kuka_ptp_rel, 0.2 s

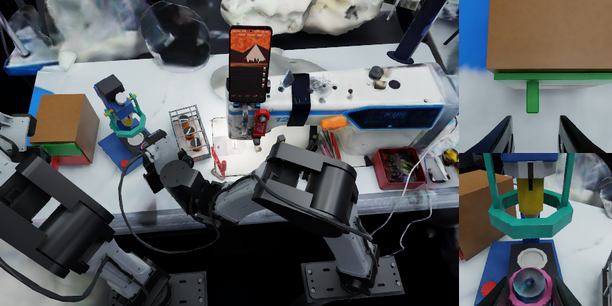R joints 64 118 52 52 28 7, 299 216 114, 80 56 -20, 57 -82 0, 30. L joints 52 97 69 -41 28 50, 292 462 119, 57 -3 -82, -5 -100 1, 34. Camera -105 65 826, 47 -4 -88, -8 -100 0

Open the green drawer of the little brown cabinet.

R: GRIP(25.4)
L: PTP_REL {A1 0.03, A2 0.17, A3 -0.14, A4 0.40, A5 0.04, A6 0.02}
L: GRIP(35.0)
